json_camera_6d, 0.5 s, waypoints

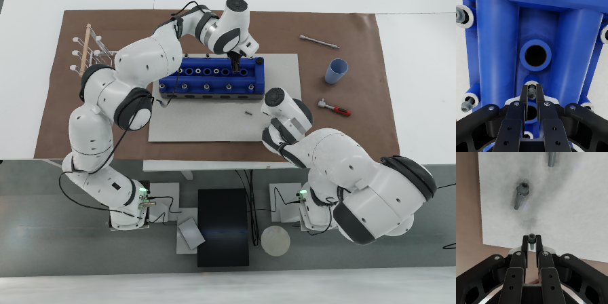R 278 -122 1195, 38 17 91, -27 -92 28, 12. L 28 -360 1189, -1 31 95, 10 95 -31, 12. Camera 1149, 0 -29 -96
{"right": {"position": [0.278, -0.122, 1.195], "rotation": [-0.886, 0.351, 0.304, -0.268, -0.921, 0.282], "gripper": 0.012}, "left": {"position": [0.028, -0.360, 1.189], "rotation": [0.995, -0.088, 0.041, 0.097, 0.946, -0.310], "gripper": 0.012}}

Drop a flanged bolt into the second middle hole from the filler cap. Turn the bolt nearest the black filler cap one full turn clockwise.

{"right": {"position": [0.277, -0.121, 1.197], "rotation": [-0.887, 0.351, 0.301, -0.270, -0.922, 0.279], "gripper": 0.000}, "left": {"position": [0.030, -0.359, 1.190], "rotation": [0.613, 0.758, -0.223, -0.790, 0.585, -0.183], "gripper": 0.000}}
